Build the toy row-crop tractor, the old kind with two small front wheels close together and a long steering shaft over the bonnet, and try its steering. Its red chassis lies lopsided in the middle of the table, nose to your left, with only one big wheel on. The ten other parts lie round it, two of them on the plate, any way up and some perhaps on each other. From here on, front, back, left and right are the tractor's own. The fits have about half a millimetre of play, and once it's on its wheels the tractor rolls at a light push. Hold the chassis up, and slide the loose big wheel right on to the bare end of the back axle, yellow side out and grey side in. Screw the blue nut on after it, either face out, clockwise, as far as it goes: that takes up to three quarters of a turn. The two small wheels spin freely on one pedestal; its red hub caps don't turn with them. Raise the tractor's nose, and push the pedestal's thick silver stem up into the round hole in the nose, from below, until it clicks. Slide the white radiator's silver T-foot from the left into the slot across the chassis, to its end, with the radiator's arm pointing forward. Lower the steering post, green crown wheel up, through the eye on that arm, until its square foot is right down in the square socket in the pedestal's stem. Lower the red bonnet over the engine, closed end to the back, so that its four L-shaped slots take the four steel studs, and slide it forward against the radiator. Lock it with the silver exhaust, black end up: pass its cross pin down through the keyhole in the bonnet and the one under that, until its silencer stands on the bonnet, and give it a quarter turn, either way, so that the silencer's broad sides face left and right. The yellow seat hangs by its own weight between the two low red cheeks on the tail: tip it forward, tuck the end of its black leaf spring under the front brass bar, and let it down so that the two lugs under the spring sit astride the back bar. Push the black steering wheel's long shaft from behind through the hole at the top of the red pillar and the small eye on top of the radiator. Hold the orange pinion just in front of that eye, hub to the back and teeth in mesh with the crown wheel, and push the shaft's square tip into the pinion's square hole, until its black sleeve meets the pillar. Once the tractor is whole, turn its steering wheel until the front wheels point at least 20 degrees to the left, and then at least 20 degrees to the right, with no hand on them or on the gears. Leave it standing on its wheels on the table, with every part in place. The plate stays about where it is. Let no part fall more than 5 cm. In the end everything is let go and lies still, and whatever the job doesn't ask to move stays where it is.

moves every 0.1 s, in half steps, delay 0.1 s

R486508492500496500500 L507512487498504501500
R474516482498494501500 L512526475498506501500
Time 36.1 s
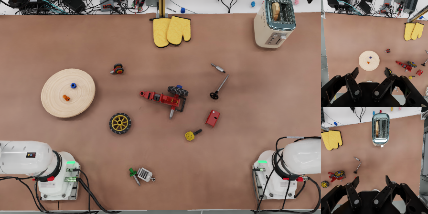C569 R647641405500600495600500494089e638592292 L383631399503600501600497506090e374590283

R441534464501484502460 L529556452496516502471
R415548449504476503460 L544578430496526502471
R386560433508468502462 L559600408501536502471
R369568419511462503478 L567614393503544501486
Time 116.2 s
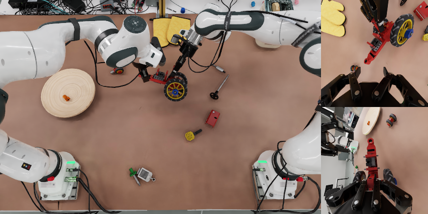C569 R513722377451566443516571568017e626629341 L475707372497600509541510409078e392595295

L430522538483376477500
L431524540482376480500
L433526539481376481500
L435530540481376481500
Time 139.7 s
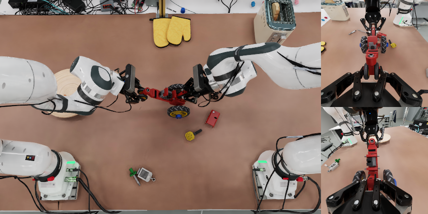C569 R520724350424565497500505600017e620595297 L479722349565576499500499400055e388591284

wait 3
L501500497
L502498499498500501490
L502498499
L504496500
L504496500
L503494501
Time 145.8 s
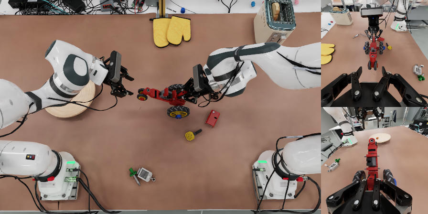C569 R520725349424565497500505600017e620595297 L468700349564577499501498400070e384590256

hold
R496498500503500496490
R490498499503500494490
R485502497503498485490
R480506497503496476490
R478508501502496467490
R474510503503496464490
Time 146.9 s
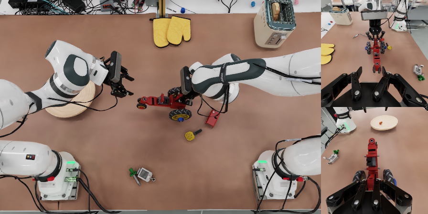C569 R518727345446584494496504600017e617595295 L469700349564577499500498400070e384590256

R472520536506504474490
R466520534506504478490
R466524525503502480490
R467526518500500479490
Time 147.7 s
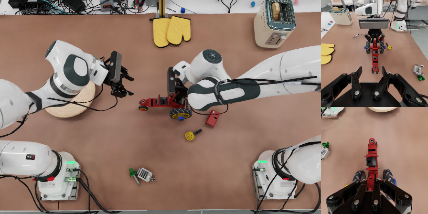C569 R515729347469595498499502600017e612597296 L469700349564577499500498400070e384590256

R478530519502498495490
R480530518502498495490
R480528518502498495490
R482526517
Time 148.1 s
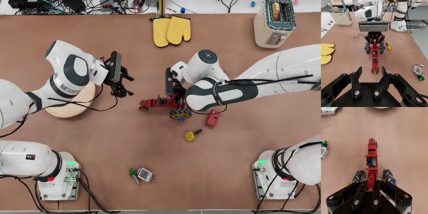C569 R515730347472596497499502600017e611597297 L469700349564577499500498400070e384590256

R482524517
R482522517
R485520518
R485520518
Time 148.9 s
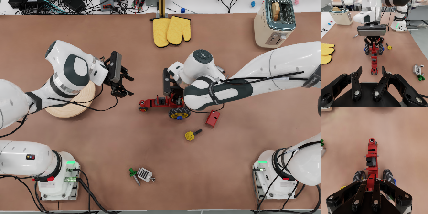C569 R513733349474597497498502600017e608600301 L469700349564577499500498400070e384590256

hold
R505500502
R506500499
R506500499
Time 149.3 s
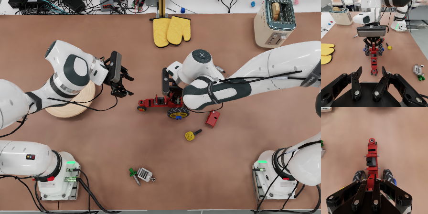C569 R512733350474596497498502600017e608600301 L468700349564577499500498400070e384590256

R505500497
R505500497
R505500497
R505500497
R505500497
R505500497501500497519
R507500496501500497519
R505500497499500498519
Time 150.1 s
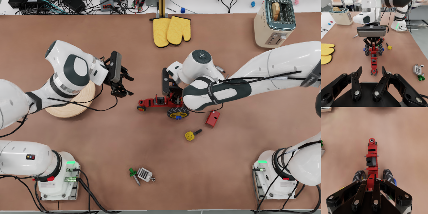C569 R512734350474596498498502600021e608600301 L468700349564577499500498400070e384590256

R507500496499500498510
R509502495
R509504495
R507504496
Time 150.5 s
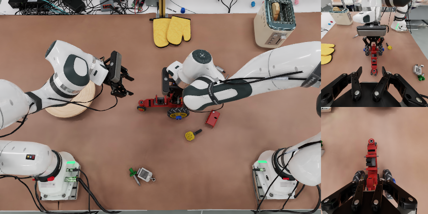C569 R512733350474596498498501600035e608600301 L468700349564577499500498400070e384590256

R504502495
R503502496
hold
hold
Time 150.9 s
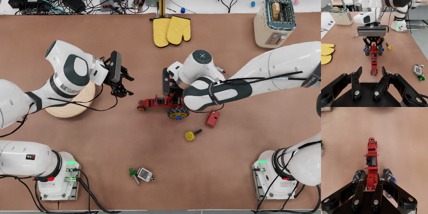C569 R513734349474597498498501600035e608600301 L469700349564577499500498400070e384590256

hold
hold
hold
hold
R499490503 L500500500500500500518
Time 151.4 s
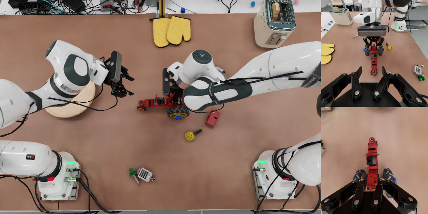C569 R513734349475597498498502600035e608600301 L469700349564577499500498400070e384590256

R500482504501500502500 L500500500500500500518
R506454506504500503500 L500500500500500500518
R510432510 L500500500500500500506
R519416506
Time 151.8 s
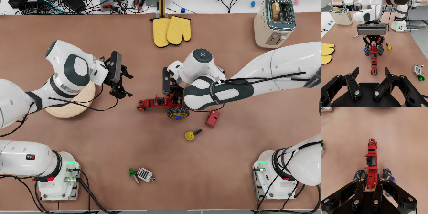C569 R513731350474597499498501600035e609599299 L469700349564577499500498400088e384590256

R526410502
R527430495496502502500
R524452489
R516480491
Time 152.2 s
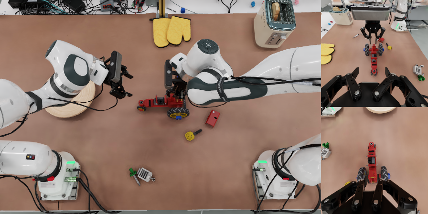C569 R516718351475597500499500600035e614595292 L469700349564577499500498400089e384590256

R508498493
R503506496
R499506498496496502500
R496504500497496504500
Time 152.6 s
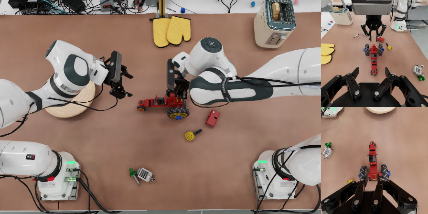C569 R518716350476597500500500600035e616593289 L469700349564577499500498400089e384590256

R496504500497496504500
R494502501
R496504500
R495504498
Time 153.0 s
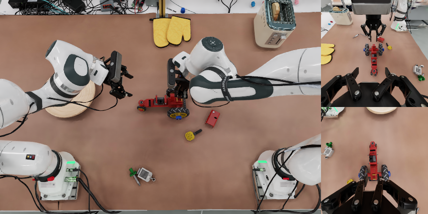C569 R518716350475597499498501600035e616593289 L469700349564577499500498400089e384590256

R495504498
R496504500
R496504502
R496504502
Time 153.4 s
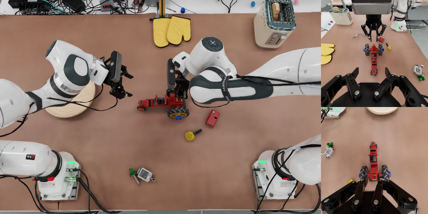C569 R517716349474597498498501600035e616593289 L469700349564577499500498400089e384590256

R496504502 L501502497498502501500e499500503
R496504502 L502504487497504504500e496498505
R496502502 L506508474493506508500e492498507
R496500505 L512514455490508515500e486498508
R496498505 L518518438487512518500e481496511
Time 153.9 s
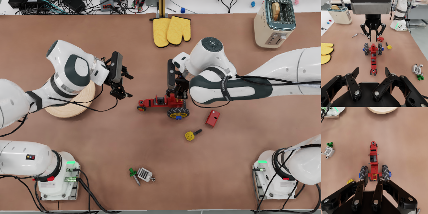C569 R518717349475597498498502600035e616594290 L469701348562578497500497400089e384590257

R496498505 L519520426487514523500e474496514
R496498505 L515524419488516527500e472494520
R496498502 L513528415488516532500e470494525
L509530413492514536500e472494529
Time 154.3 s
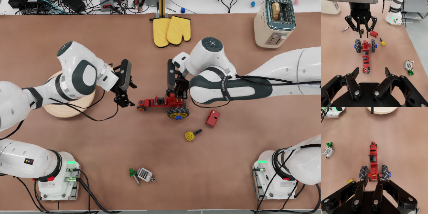C569 R517717349474597498498501600035e616594290 L472705337551585488494490401089e381590258

L509532413496514539500e474494532
L507534417501514538500e478496535
L506534419505514538500e483496536
L504534427511514537500e489496538
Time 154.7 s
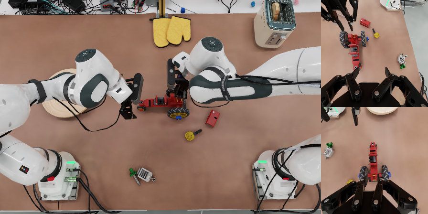C569 R517716350474597498498501600035e616594290 L473709323531594484490486401089e378589261

L505534434516512534500e495498537
L506532440519512531500e499498535
L509528445522510527500e504500532
L510526451524510523500e507500530
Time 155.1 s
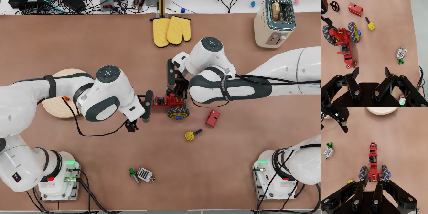C569 R517717350474597498498501600035e616594290 L474714313512599491486493401089e377589266

L511522458527510520500e510500526
L514520463528510514500e511500524
L514516467526510511500e511500519
L512512473523508508500e510500515
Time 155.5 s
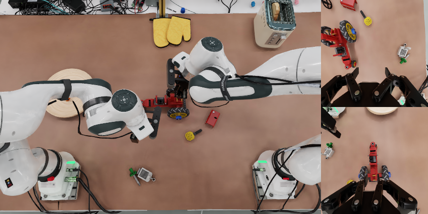C569 R517717350474597498498501600035e616594290 L477717306502600505481506402089e379589269

L510510481519508506500e508500511
L507506487515506503500e508500510
L504504495512504500500e504500507
L500502500507504501500e501500506
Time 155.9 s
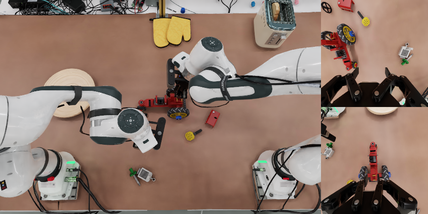C569 R517717350474597498498501600035e616594290 L479718301500599515478514404089e380589271

L496502505
L494502506
L494502506
L496502505
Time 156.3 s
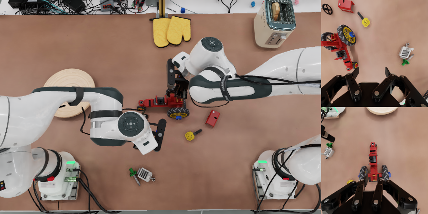C569 R517717350474597498498501600035e616594290 L479719301501599516477516404089e381589271

L495502503
L496502500
L495502498
L495500498
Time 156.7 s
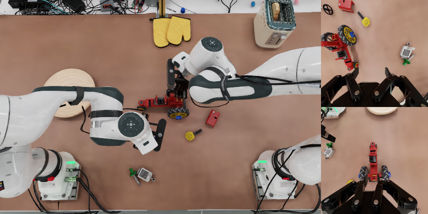C569 R517717350474597498498501600035e616594290 L479719302500599517476517404089e381589271

L496500500
L496500500
L496500500
hold
L507504487502502504500
L515506473501504506500
L529522441503508519500
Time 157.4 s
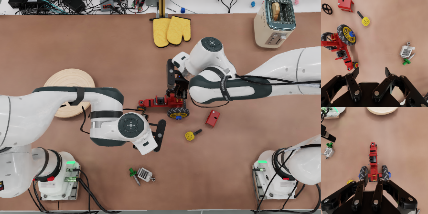C569 R517716350474597498498501600035e616594290 L479719301500598517476517404089e382589271

L540536414505512529500
L550558384509514545500
L557576366509514554500
L559590358510512560500
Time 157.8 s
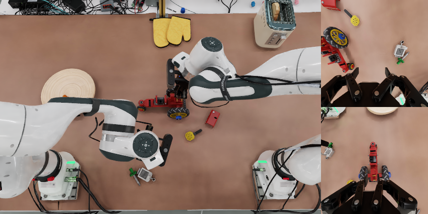C569 R517716350474597498498501600035e616594290 L481723289487597521468516407089e391591271

L560600360509512563500
L554600370508510564500
L549598377508508564500
L539580397507506558500
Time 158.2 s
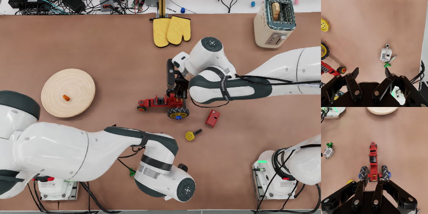C569 R517717349474597498498501600035e616594290 L486736268460587529458511410089e419603268

L530564413503504551500
L519538439501502538500
L511514458497500529500
L506496474496498518500
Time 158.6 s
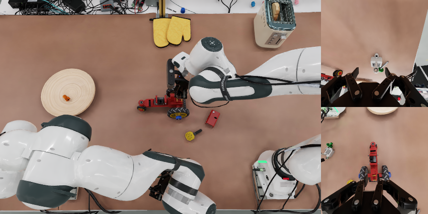C569 R517717349474597498498501600035e616594290 L488747257442574535453505412089e439622262

L506486481494498510500
L502482483492498507500
L500484484492498507500
L498486483492498507500
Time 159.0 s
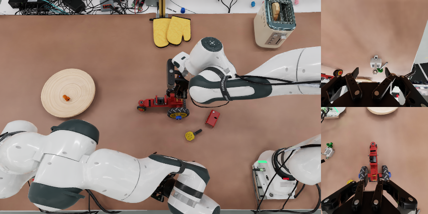C569 R517717349474597498498501600035e616594290 L489748256439571536453505412089e442626261

L497488481492500507500
L497492481491500505500
L497496486491498505500
L497500490493498504500
